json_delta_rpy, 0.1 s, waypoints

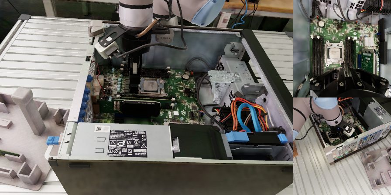R 369 -97 53, 20 0 -98, 98 0 20, 14. Camera 810 -105 492, -67 7 -73, 2 100 8

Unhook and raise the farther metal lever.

{"arm": {"position": {"x": 1.4, "y": -1.6, "z": -2.0}, "rotation": {"roll": 0.0, "pitch": -0.2, "yaw": 0.0}}}
